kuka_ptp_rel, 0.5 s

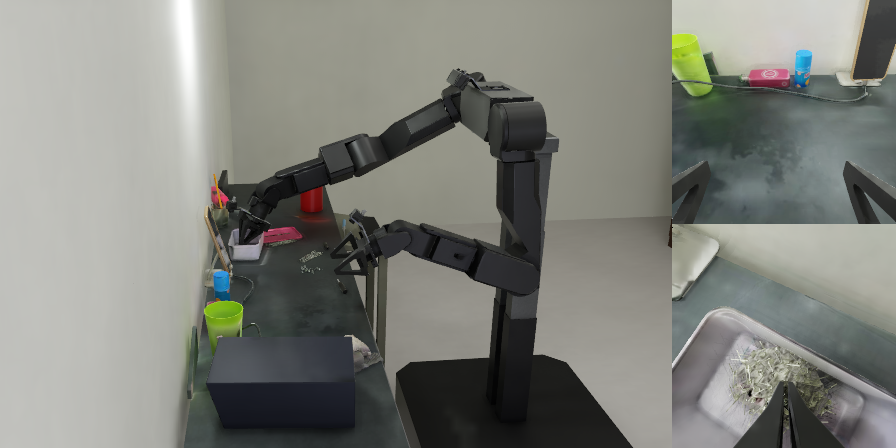R joints -59 12 53 -27 -47 14 43, 685 -160 33, 48 23 -85, 44 -90 0, 3. L joints -2 -5 1 113 4 1 -43, 438 234 128, 92 2 -39, 1 -100 -2, 99. Camera 586 1792 799, -9 -94 -34, -100 9 0

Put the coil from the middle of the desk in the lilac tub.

R: PTP_REL {A1 0.09, A2 -0.07, A3 0.03, A4 0.16, A5 0.05, A6 -0.16, A7 0.02}
R: GRIP(17.0)
